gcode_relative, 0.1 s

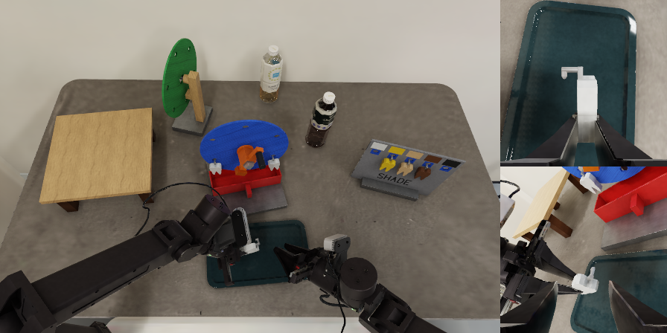R 205 -80 149, 59 74 -33, 37 -60 -71, 41. L 217 12 92, 8 -57 -82, -98 -20 3, 13. Camera 1 3 873, 50 -1 -87, 0 -100 1

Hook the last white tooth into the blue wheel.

T1 G91 G1 X0.2 Y9.4 Z0.4 A-0.1 B-0.2 C-0.3 S41.8
T2 G91 G1 X-0.2 Y1.4 Z1.7 A-1.2 B-0.5 C1.3 S0.0
